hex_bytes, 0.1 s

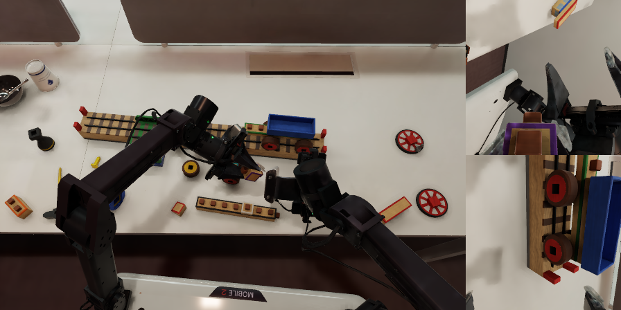R 164 708 288, -6 75 66, 6 -66 75, 72. L 43 695 292, 84 42 -34, 52 -80 30, 31. Camera 878, 0 90 44, 100 0 0

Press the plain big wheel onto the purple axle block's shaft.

79283B8338357AC8D52E47FF82E7DB7D582A8D2FFF
